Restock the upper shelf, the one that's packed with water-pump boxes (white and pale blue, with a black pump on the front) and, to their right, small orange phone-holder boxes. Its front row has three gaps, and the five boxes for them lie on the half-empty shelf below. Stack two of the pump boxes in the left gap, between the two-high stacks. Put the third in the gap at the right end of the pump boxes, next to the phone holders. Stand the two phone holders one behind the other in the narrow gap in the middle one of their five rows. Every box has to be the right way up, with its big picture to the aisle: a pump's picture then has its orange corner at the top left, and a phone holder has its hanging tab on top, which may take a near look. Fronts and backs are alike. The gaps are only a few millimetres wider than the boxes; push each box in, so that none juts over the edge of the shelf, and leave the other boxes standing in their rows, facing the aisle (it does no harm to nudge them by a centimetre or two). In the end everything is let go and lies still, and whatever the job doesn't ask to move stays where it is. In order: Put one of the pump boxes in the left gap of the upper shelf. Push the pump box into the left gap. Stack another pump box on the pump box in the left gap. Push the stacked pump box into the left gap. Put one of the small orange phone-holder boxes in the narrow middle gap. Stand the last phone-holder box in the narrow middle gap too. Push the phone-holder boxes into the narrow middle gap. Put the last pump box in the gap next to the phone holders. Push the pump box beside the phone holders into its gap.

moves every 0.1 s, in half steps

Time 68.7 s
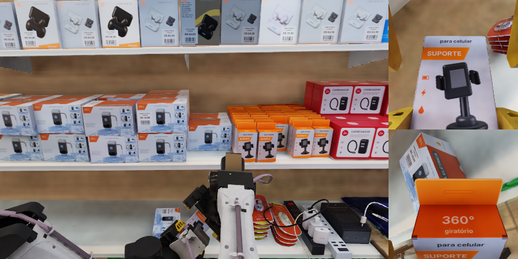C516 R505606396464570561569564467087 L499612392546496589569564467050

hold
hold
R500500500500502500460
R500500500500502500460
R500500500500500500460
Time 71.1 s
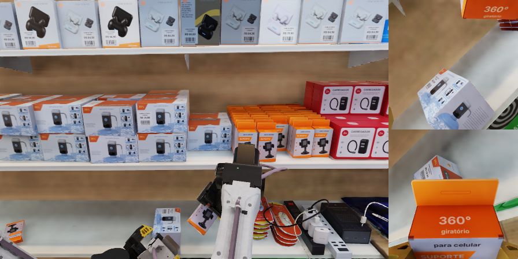C516 R514593395470561573577561480048 L477615386539502592574559467085

R604364488565482444490 L339522563472472471500
R611374508559480441490 L345524554472474467500
R609372508557480439490 L348528550472474467500
R606376500553480441490 L352530548474472467500
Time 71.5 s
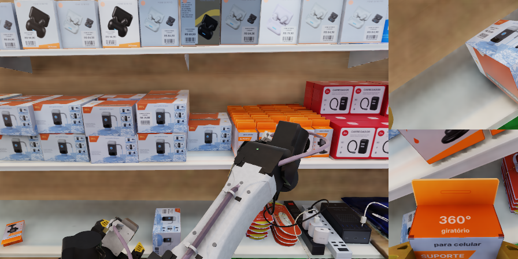C516 R536572395487544589591540493048 L450617397520512597585547477085

R608374492553482439490 L356510548478470461500
R612376492553480439490 L360494546480470459500
R603394509545476444490 L360500536480468459500
R597418523537472452490 L363498529482468457500
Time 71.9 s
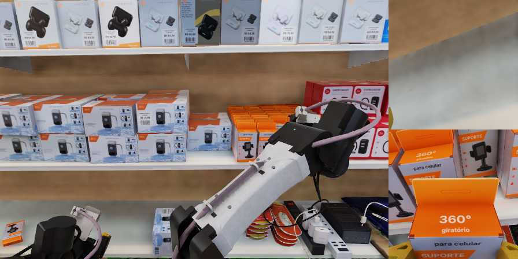C516 R556556395495527596599515501048 L425619405500522598594534492086

R570456530522476471490 L363504523478466459500
R552480529513482483490 L361514519474464461500
R521488515508488492490 L359508514476464459500
R504484504508492492490 L354504512476464459500
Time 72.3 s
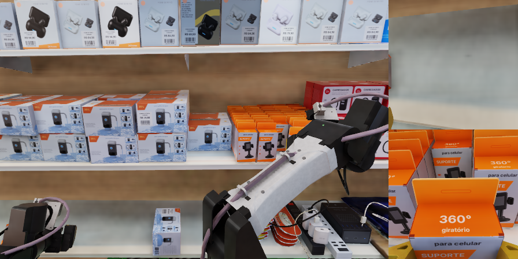C516 R568553400489521597599505510048 L392622408474541587596518520086

R494484496506494494490 L356500506478464459500
R494484496506496494490 L360496500482464461500
R496488496506496494490 L380498494490470468500
R496492496504496496490 L396502494495472474500
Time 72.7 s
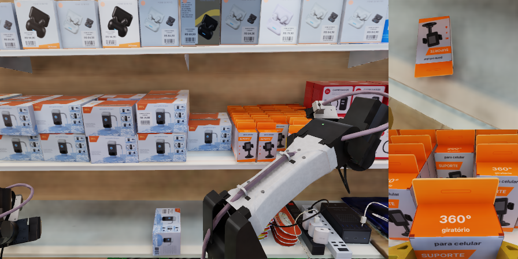C516 R568552400488520597599503511048 L366624408461557572590506543086

R496494496 L438512507497486482500
R496494496 L465516522497494488500
R498496498 L484520531500500492500
L484514531502500494500
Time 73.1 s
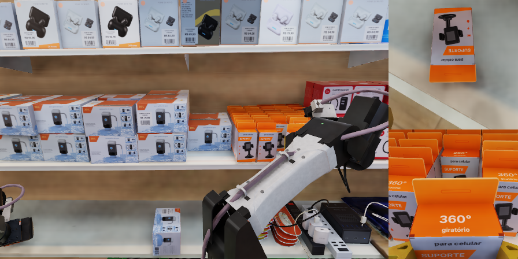C516 R567551400487519597599501513048 L359630411462563568588503547086

L489502519
L492494508
R504502500 L496484504506498498500
R504502500 L496484504506498498500
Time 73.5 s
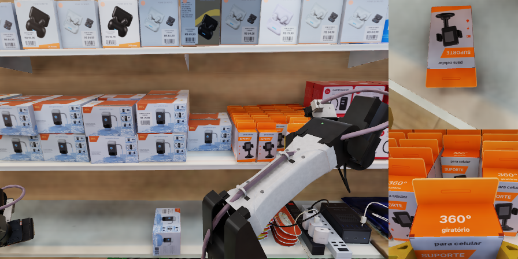C516 R567551400487519597599501513048 L358631413463564568589502546086

R504502500 L496486502
L496488502
L496490500
L498492500
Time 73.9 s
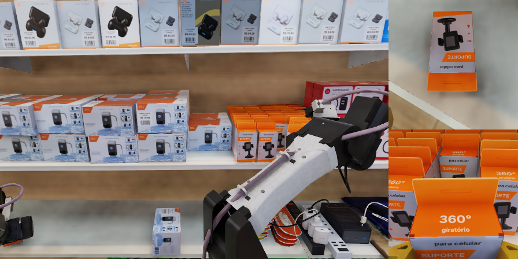C516 R567551400487519597599502513048 L358630413463563568588501547086

L500496500
hold
hold
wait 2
R501512512496504504490
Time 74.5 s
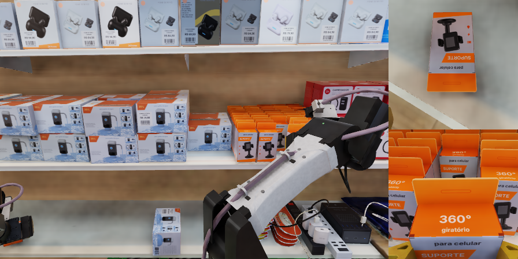C516 R568551400487519597599501513048 L358630413463563569588500547086

R501524524495510510490
R500526534495510510490
R488528543493506512490
R486514537494504508490
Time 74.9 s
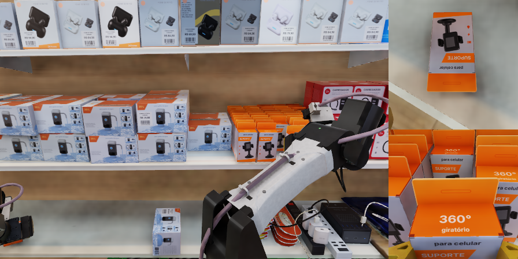C516 R568554405488519597599502511048 L358630413463563569588500547086

R488508533498504504490
R485500527502502500490
R481496525502498500490
R481498515
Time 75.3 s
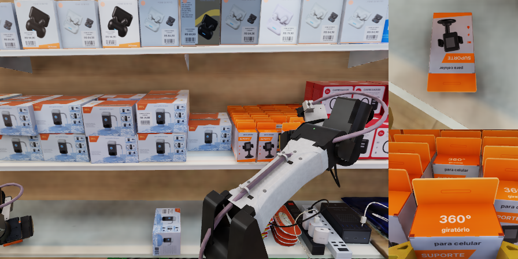C516 R567553409488518598599500513048 L358630413463563569588500547086

R486498509
R490498507
R490498507
R490498507
R492498504
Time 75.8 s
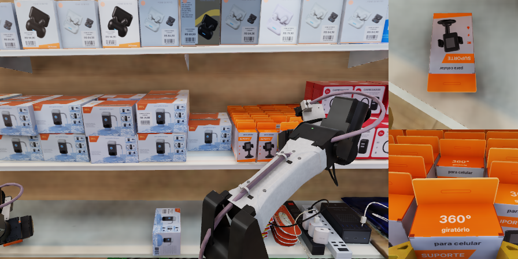C516 R566553410487518598599500513048 L358629413463563569588500547086

R494500502
R496500500
R494500498
R496502498
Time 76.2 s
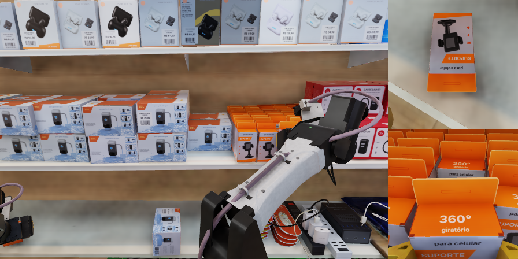C516 R565552410488518598599500512048 L358629413463563569588500547086

R498504500
R500506502
R502504502
hold
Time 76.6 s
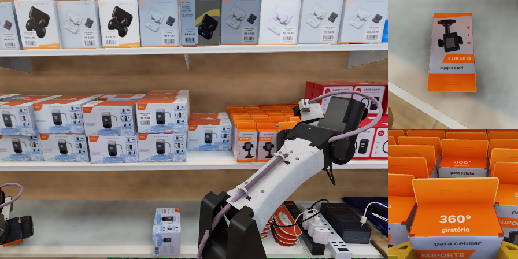C516 R565553410488518598599501512048 L358629413463563569588500547086

hold
R500502500
R498506498498500504490
R496504498498498502520
R492502498500496500520
R491498480502494498517
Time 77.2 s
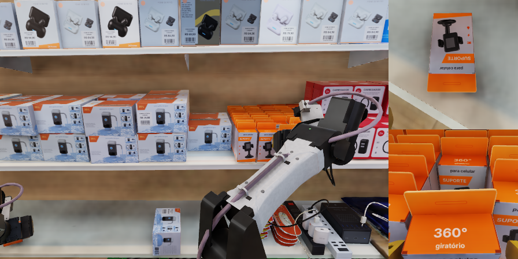C516 R565553410488518598599502512066 L358629413463563569588500547086

R492496462504492498500
R497498450502496500500
R507500446500502500500
R506500464
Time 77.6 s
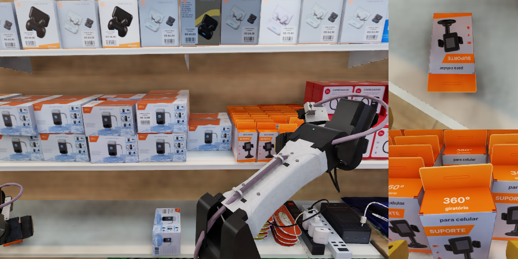C516 R565554404488519597599505512066 L358629413463563569588500547086

R503496480
R497494490504496494500
R497494490
R499494490
